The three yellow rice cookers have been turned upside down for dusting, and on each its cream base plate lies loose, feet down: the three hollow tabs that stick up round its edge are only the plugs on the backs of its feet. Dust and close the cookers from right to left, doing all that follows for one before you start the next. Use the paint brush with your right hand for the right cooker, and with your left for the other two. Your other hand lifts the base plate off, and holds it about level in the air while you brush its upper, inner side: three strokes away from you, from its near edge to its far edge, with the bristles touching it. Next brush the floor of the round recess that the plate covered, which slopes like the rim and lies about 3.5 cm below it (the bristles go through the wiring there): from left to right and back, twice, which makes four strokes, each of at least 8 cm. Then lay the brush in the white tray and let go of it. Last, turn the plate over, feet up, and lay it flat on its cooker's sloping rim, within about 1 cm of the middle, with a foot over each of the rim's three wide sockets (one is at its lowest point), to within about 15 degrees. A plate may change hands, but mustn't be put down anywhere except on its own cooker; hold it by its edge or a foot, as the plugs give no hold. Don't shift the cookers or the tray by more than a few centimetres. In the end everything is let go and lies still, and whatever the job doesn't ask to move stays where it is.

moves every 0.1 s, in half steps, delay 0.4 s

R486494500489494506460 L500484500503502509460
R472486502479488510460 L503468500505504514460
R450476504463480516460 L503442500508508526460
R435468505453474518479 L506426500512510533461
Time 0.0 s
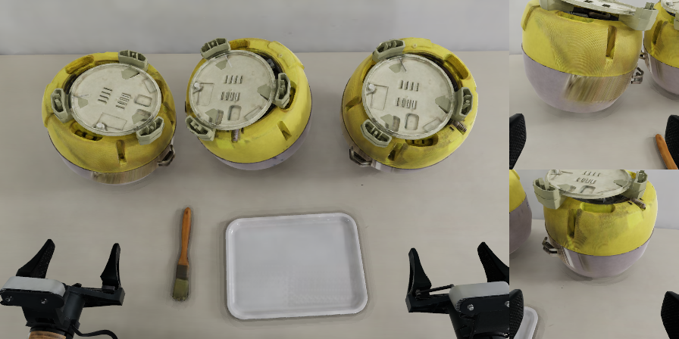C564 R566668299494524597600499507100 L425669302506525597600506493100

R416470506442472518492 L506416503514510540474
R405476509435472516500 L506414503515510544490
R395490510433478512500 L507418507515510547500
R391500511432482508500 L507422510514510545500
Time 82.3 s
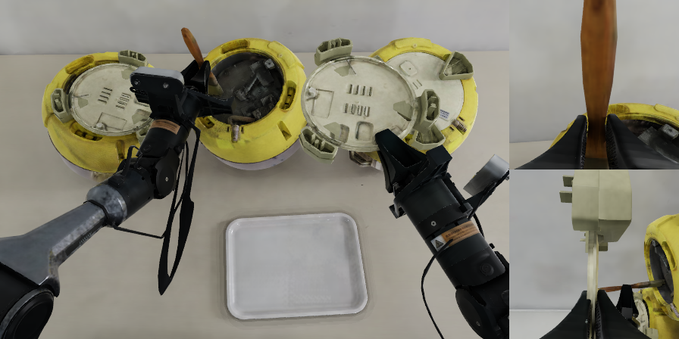C564 R536625326458500591499600499004 L472648374527512596596489474014

L494464494
L489438491
L485424490
L513440465478510477490
L545464440457522458490
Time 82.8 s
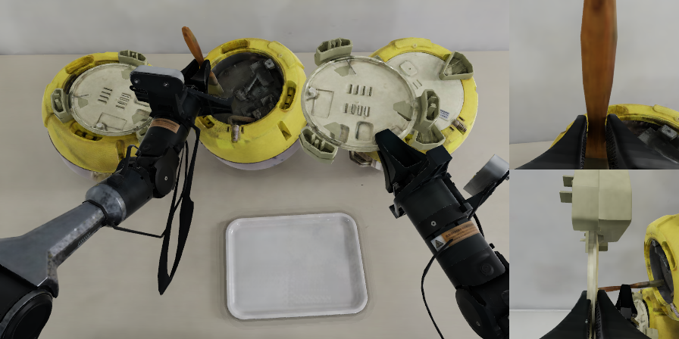C564 R536625326458500591499600499004 L472647374527512595596490474014

L570516412430526445490
L582554395412526441490
L584586382402518451490
L577602375399510462490
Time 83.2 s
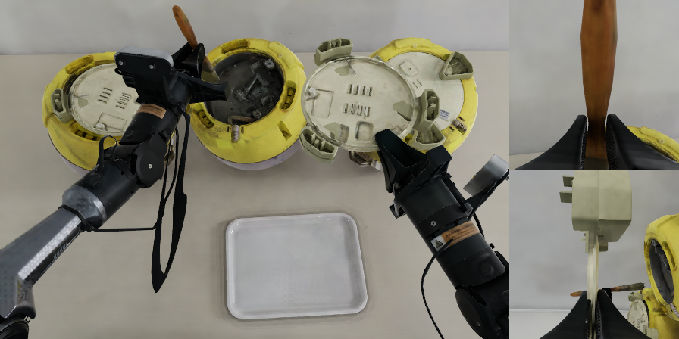C564 R536625326458500591499600499004 L473634370531514594594484471014

L564612376404502482490
L558614379410500493490
L557616383414496503490
L557626389415492510490
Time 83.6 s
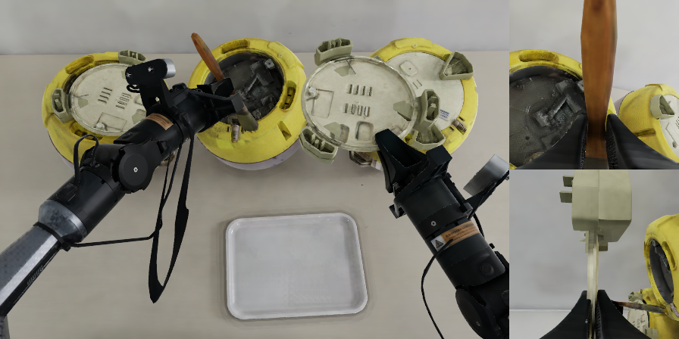C564 R536625326458500591499600499004 L485640353550542576580445477014

L554636395412482516490
L549640399409472521490
L544644402411460529490
L538646404412452536490
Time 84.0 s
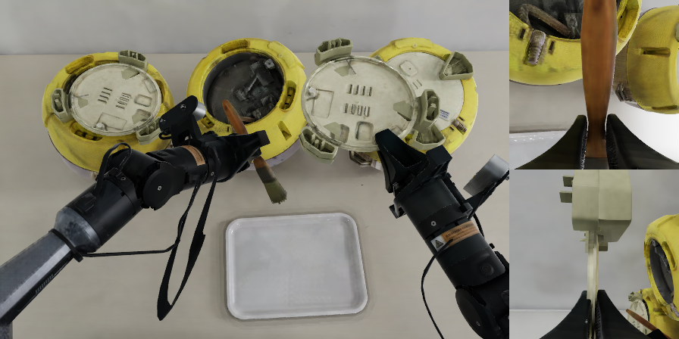C564 R536625326458500591499600499004 L495657333553571547578437508014

L527638413426448539490
L518630421437450539490
L508612442457464531490
L503598460471476522490
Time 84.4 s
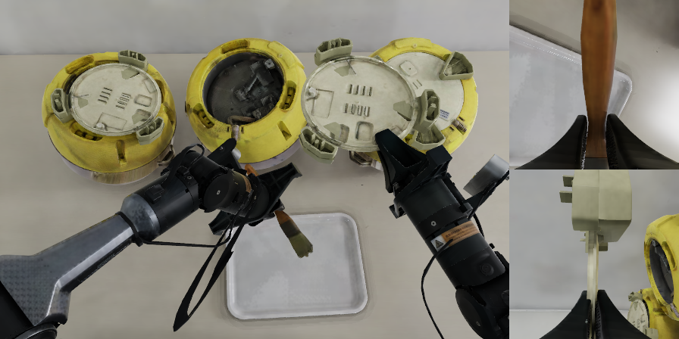C564 R536625326458500591499600499004 L502675319541590518580455541014

L500578475483488511490
L502566484490492504490
L502554487493496501490
L499552484494498503490
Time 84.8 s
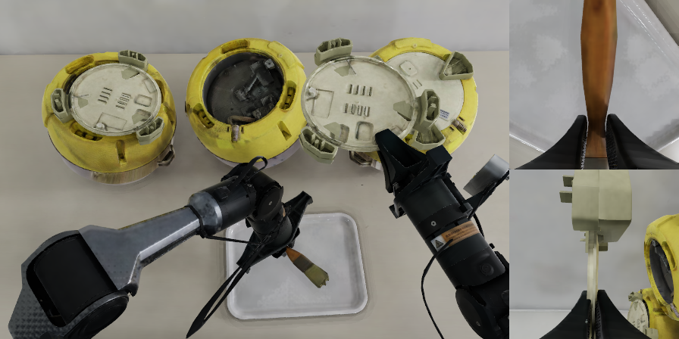C564 R536625326458500591499600499004 L506698307519598492569493572014

L496538484494498503490
L495528483494498503490
L496518482494500503490
L496518482493500504490
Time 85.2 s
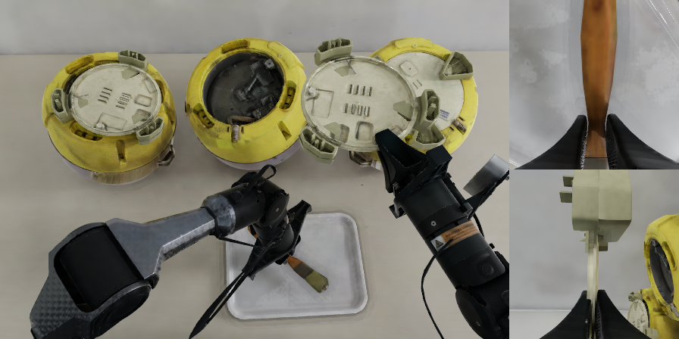C564 R536625326458500591499600499004 L507706306517598489566497575014

L495516483493500504490
L495516483493500504490
L496512484
L497508489
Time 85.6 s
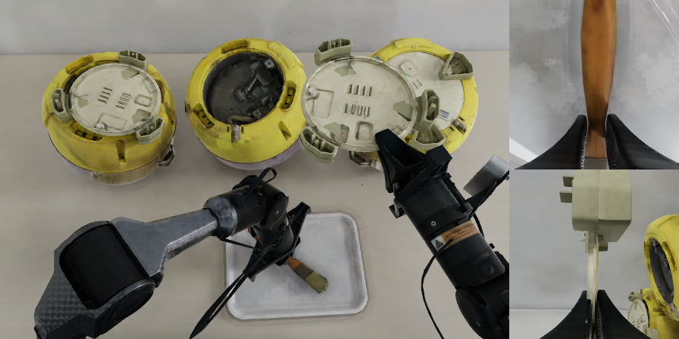C564 R536625326458500591499600499004 L507708307517598489566497575014

L497506494
hold
hold
hold
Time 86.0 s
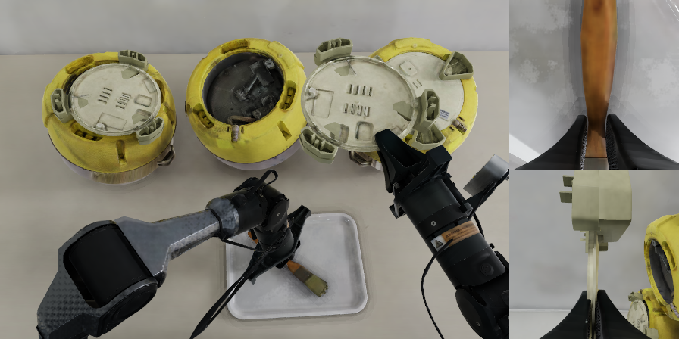C564 R536625326458500591499600499004 L507710305516598488566499575014

hold
L500500500500500500540
L500500500500500500540
L500500500500500500540
L500500500500500500540
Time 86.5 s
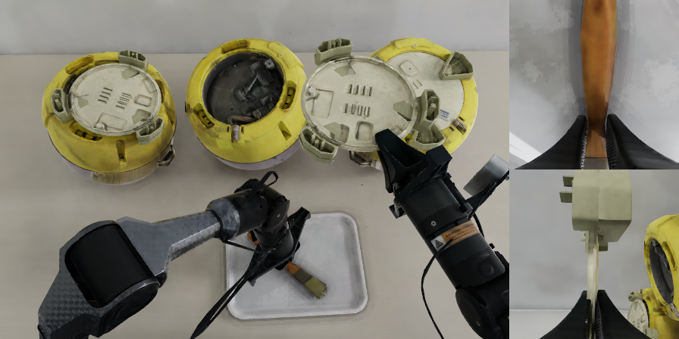C564 R536625326458500591499600499004 L507711305516598487566499575014

L500500500500500500526
L500500500500500500510
hold
hold
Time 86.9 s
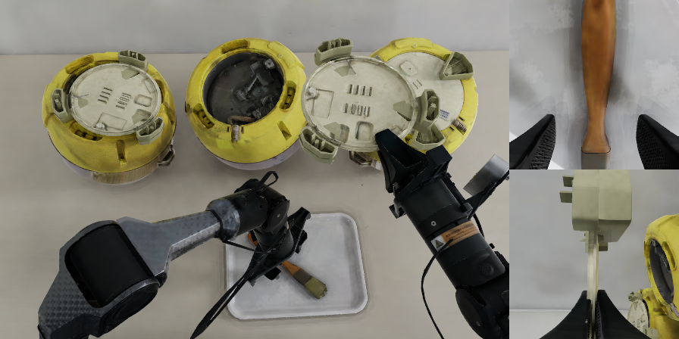C564 R536625326458500591499600499004 L507711305516598487566499575058

hold
L500480500
L499462499
R499500501501500496497 L499434501
R497500503503500494497 L501410507504500499500
R494502506509500480497 L498414516509504497500
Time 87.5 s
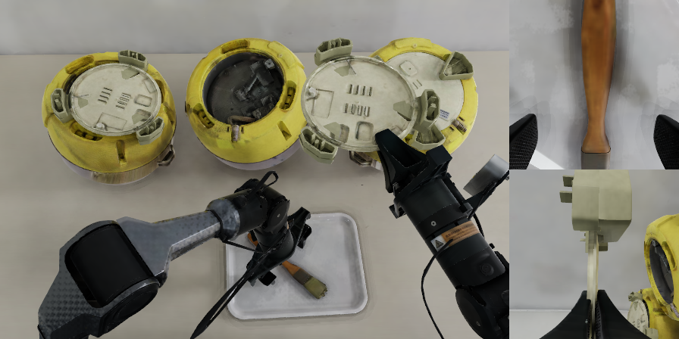C564 R536625326458500591499600499004 L507711304516598487566499575083

R491504511515500469497 L491428523513506499500
R484508518525498451497 L484440529517512497500
R478508524532498438497 L481442535520516497500
R471512531541496419497 L478436546527520496500
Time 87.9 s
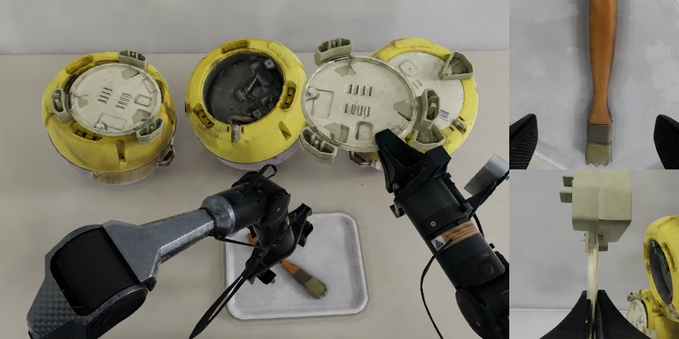C564 R536625326458500591501600500004 L507702304516598486566500575083

R467516535549496404497 L475430552530524496500
R464518538555496396497 L472426552534524495500
R463520539558496393497 L471422551534526495500
R466522542558496393497 L473418546535526493500
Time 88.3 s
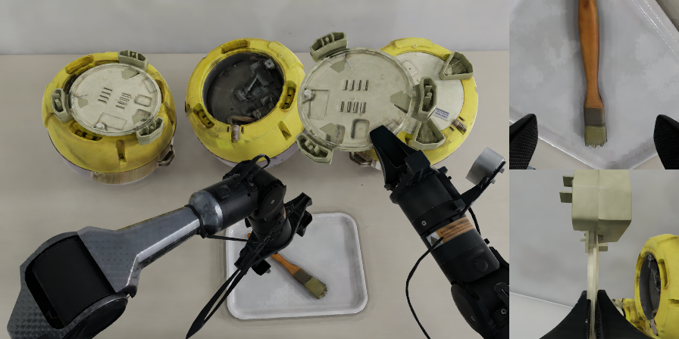C564 R534626328457499590528595514004 L505693306517598492571494570083

R468520542558496393497 L471418542534524495500
R470520546558496393497 L471412536534524492500
R475522552558498393497 L470406529534524492500
R477522556559500395497 L470404526537524492500
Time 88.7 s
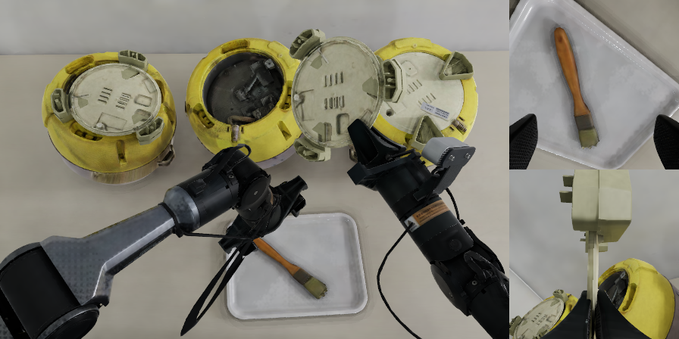C564 R528631334453500588573557538004 L501682313520598505580481558083

R477524556559500395497 L470406526540526495500
R472522555564496396497 L471416531542526501500
R468520553565494398497 L471422536544528505500
R460520545568490400497 L473428546548528512500
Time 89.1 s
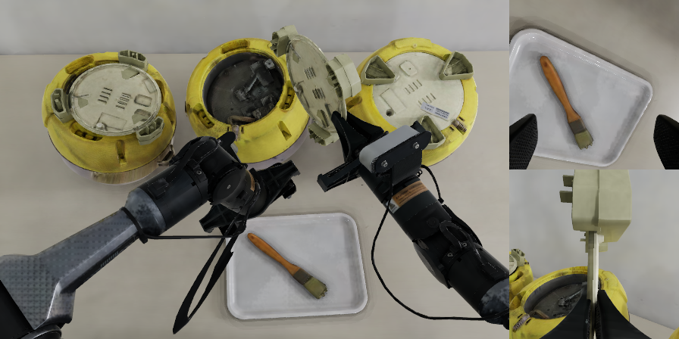C564 R522635341450502586586492550004 L497669318527595518585468542083

R454520539571488403497 L472430552549528516500
R449520530573484409497 L477430559551528520500
R443522525575482413497 L479430562552528525500
R446520516567484426497 L481434558548524523500
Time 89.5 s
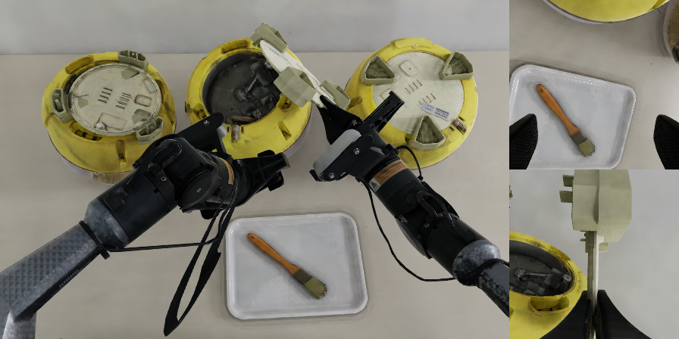C564 R517640349447502585560430540004 L493657321530590531590463521083

R452520511560486439497 L484440552544522522500
R460518505549488453497 L490446544537518517500
R465516501540488464497 L494450537531514515500
R476510498524492479497 L500458525524510507500
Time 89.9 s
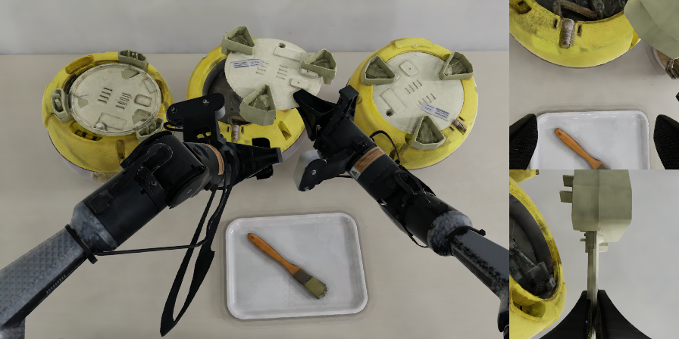C564 R510643354439500579516402512004 L489651328526585545596471501083

R486504500511496492497 L503468517516506502500
R493502501 L504474513510504499500
R496502501 L504476510509502497500
R496502501 L503476509509500497500
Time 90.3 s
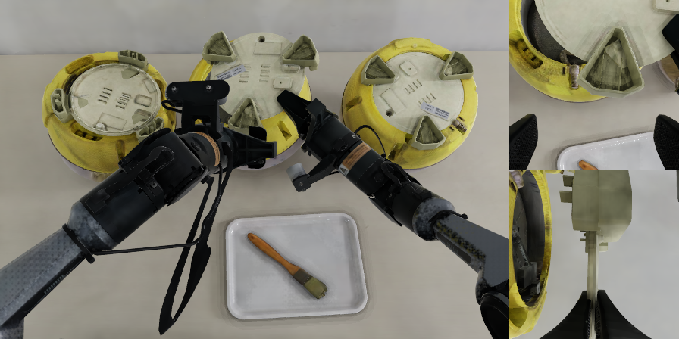C564 R504647355431497573483403480004 L486646335521579558598485485083

R496504501 L503480509509500497500
R496502501 L504482507507500496500
L503486503
L501490501
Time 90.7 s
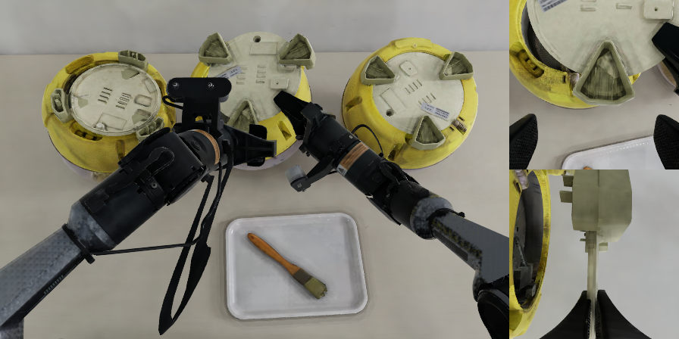C564 R503647355430497572481405477004 L486645336521578559598487483083

L500494500
hold
hold
hold
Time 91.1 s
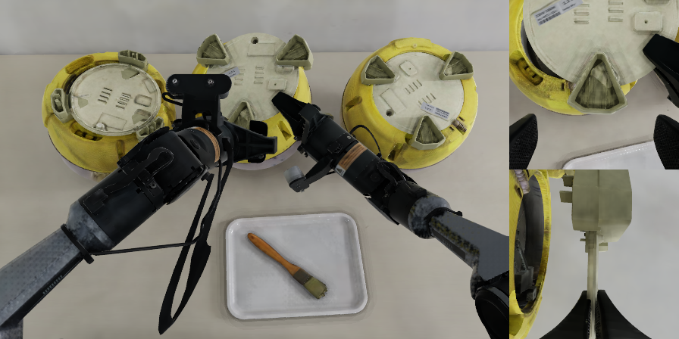C564 R502647355430497571481405477004 L486643337522576561598487482083

hold
hold
L506512511499502501500
L511524526501504501500
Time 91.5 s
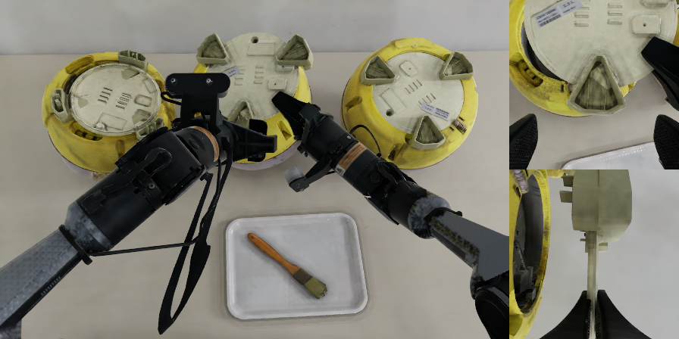C564 R502647355430496571481405477004 L486642337522575562597486483083

L514536534
L515546538499504501500
L509550533496502504500
L507548527496502504500
L503538517496502504500
L500528508
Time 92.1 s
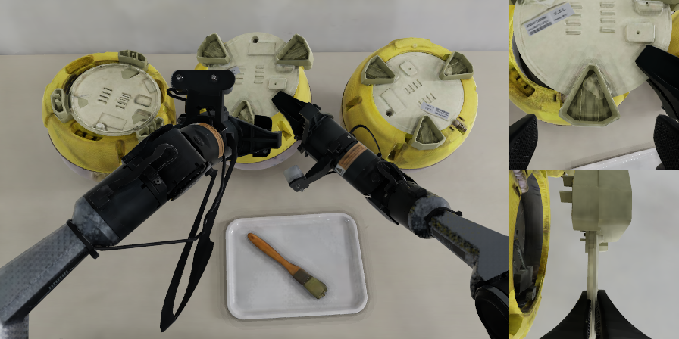C564 R502647356430496571481405477004 L489644340524574563597485481083

L497522503
L497520500494500503500
L497520500494498503500
L497520500494498503500
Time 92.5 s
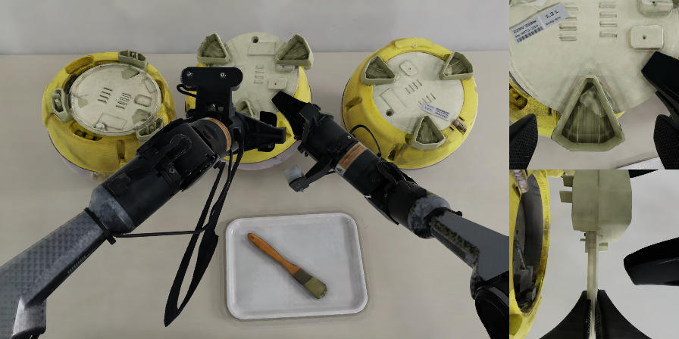C564 R502647356430496571481405477004 L490648344524574563597486479083

L496518499
L496514499
L496508499
hold
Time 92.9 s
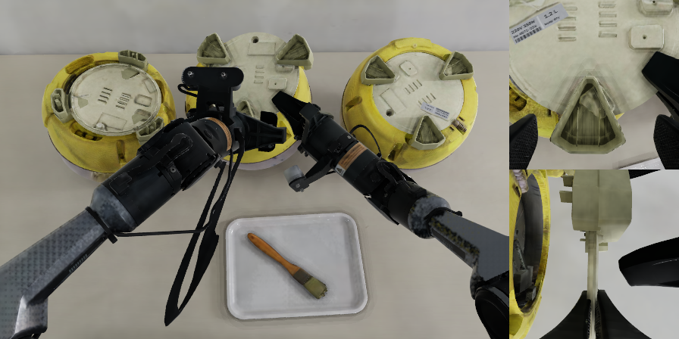C564 R502647356430496571481404477004 L490648344524574563597486479083

hold
hold
L500500500500500500460
L500500500500500500460
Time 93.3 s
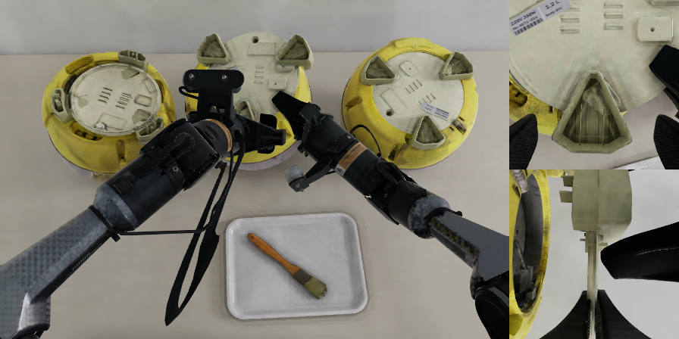C564 R502647356430496571481404477004 L490650344523575562597486480083

L500500500500500500460
L501500499500502500460
L501500499500502500460
L501500499500502500460
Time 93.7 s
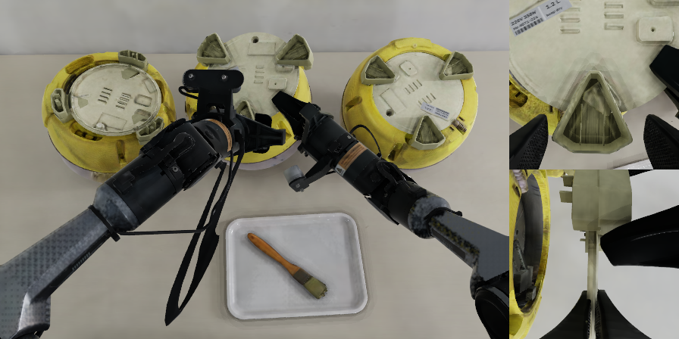C564 R502647356430496571481404477004 L489650344523575562597486480064

hold
hold
hold
hold
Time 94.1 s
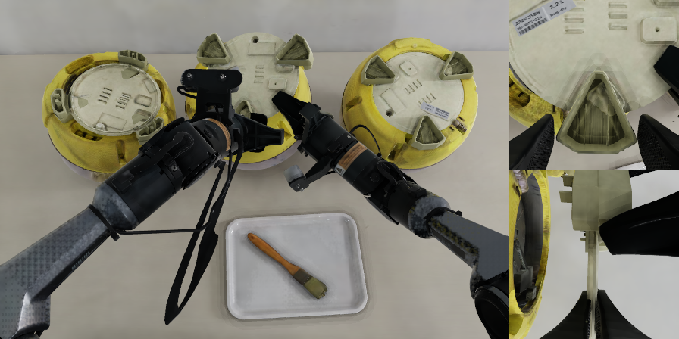C564 R502647356430496572481404477004 L489650345523575562597486480060

R501500499500498500523
R501500499500498500523
R500500500500500500515
L501492504
R500504500 L501490504
R503506500 L501492504
R503504500 L501492504
R514506489 L501492504
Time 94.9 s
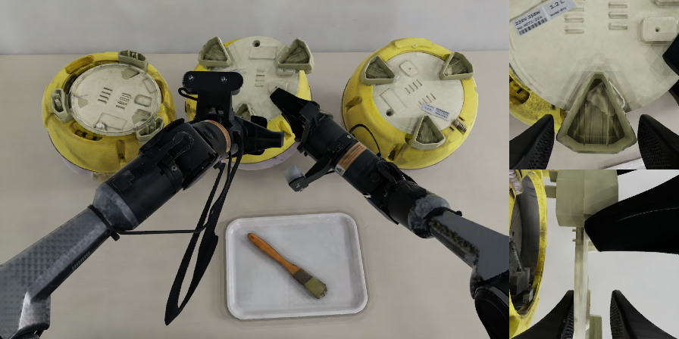C564 R502646355430495571483404477025 L489652344523576561597487479060

R526510475 L501492504
R542510460497500500500 L499496504
R552504453496500504500 L496500504500502500490
R541490474487502521500 L489508508497508506490
R527478496478506535500 L483512514496512510490
R515464521465508556500 L474516522493522513490
R514452540458510572500 L469520525490528513490
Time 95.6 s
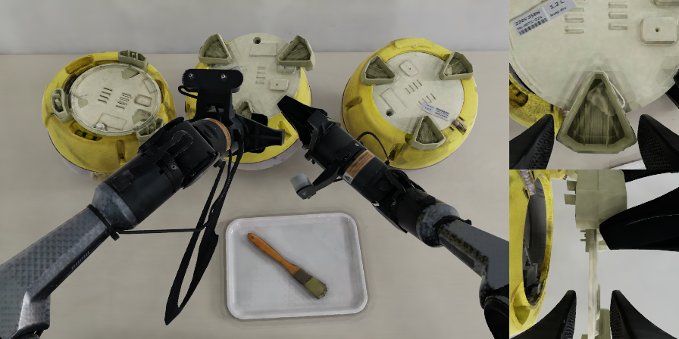C564 R506648352430497571482404478025 L489650344524575561597486479060

R511442554451510587500 L461520526490536513490
R506444561445508595500 L461518526491542511490
R509452564442504601500 L461512526496548507490
R513458562442502604500 L463510525499550504490
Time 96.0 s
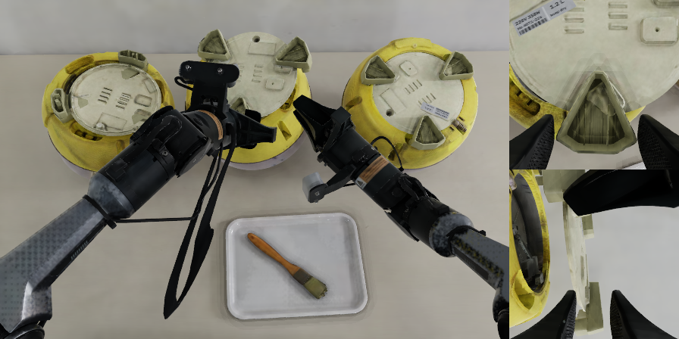C564 R510644351434492575501400490025 L486652348524578558596491472060

R515460561445500604500 L466510522503552503490
R515462558449500603500 L467512521506552503490
R511470551456498590500 L473512518506546503490
R508478543464498580500 L479510515507540502490
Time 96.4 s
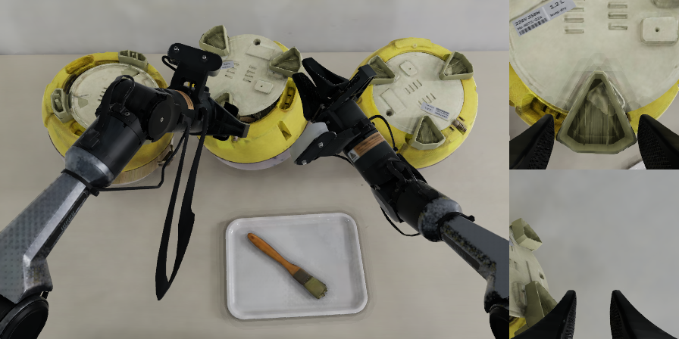C564 R511632361446482582551415515025 L478654353531582549588495452060

R504486533471496565500 L484506510507532499490
R502492525475496552500 L487504507506526497490
R500498517485498531500 L497500503503516497490
R498506510490498515500 L503498497499508496490
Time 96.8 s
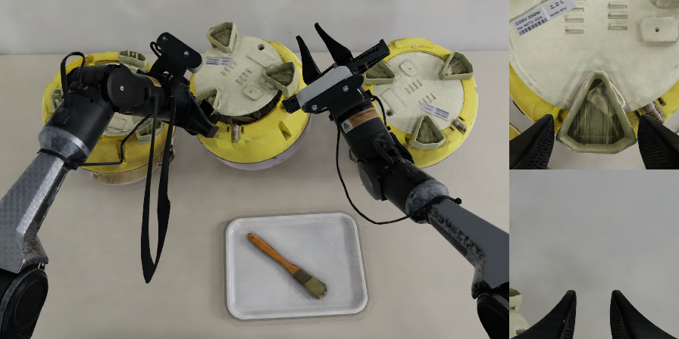C564 R514624370459477588587461530025 L471657358541581541572500430060

R496510504494500506500 L507498496497504494490
R496510504 L506498494497502494490
R494510503 L507498496
R496508504 L506498494
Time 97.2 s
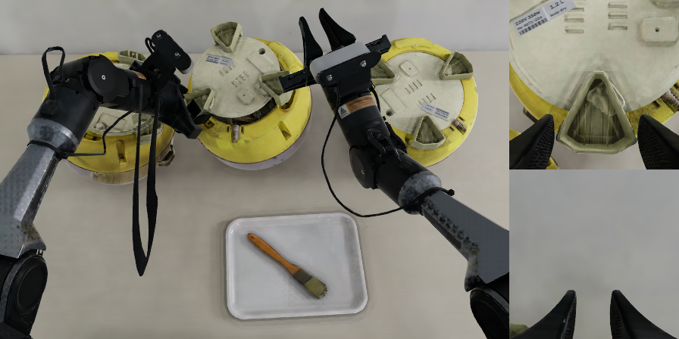C564 R515621374465476590594489534025 L468658360545580539562503422060

R496506501 L504500496
R497504500 L503500497
hold
hold
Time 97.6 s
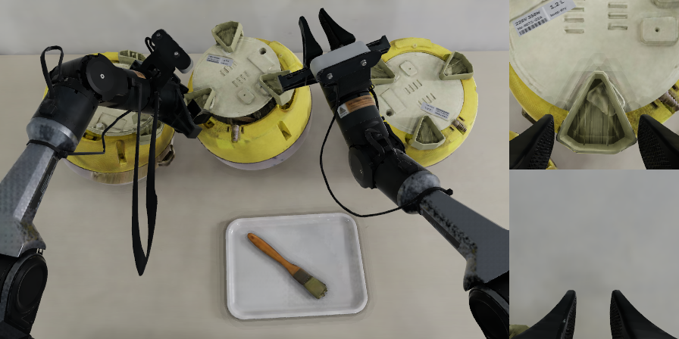C564 R514622374465477591594491534025 L468657360546580538562502421060

hold
hold
L501516501
L503530506500502500490
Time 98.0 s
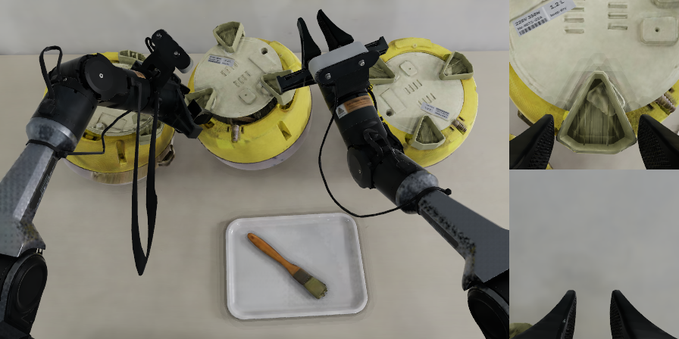C564 R514623374465478591594491534025 L469657359548580538561501421060

L504538507
L504540510501502501490
L503532509
L504526507
L504516504
L503510503
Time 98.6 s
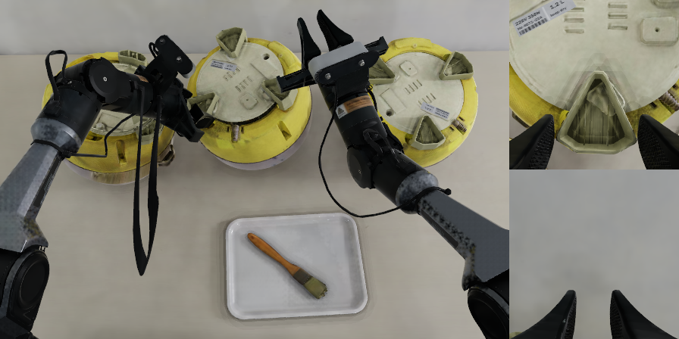C564 R514623374465478591594491534025 L469661359548580536560500420060

L503506503
L501504501
L501504501
L501504501
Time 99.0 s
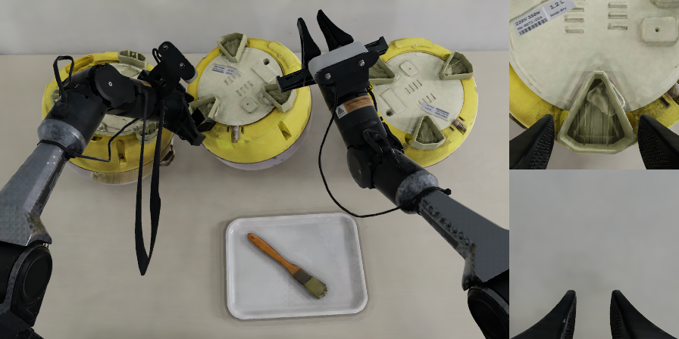C564 R514623374465478591594491534025 L469665360548580536560500420060

hold
hold
hold
hold
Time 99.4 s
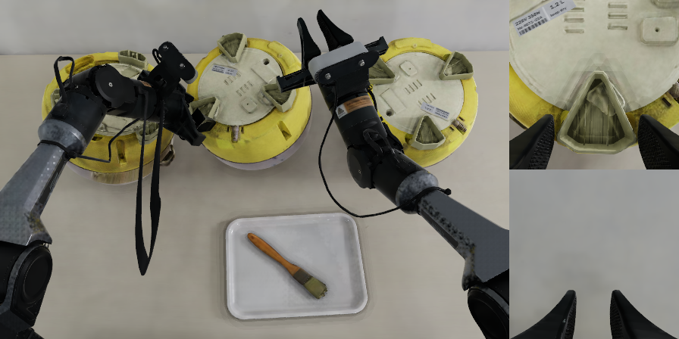C564 R514623374465478591594491534025 L469665360548580537560501420060

L503500500500500500517
L501500499499500499517
L501500499499500499514
hold
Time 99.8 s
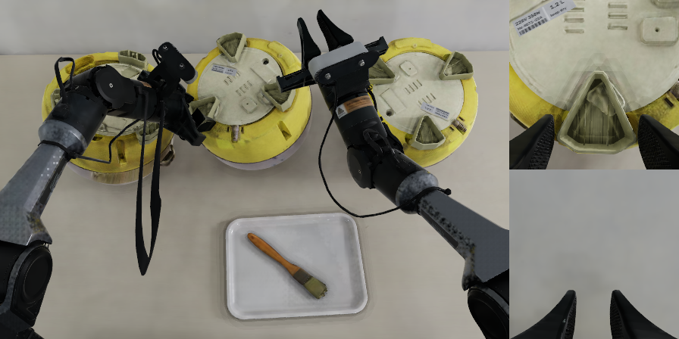C564 R514623374465478591594491534025 L469665361548580537561501420060

hold
hold
hold
R500500503 L492484494
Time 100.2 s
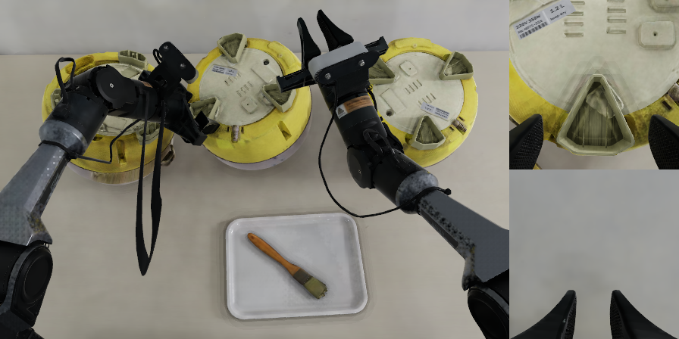C564 R514623374465478591594491534025 L470665361548579537561501421075

L486468489
L478440477
L469416471500498500500
L501428446482480496500
L536452423463462491500
L563490407449446488500
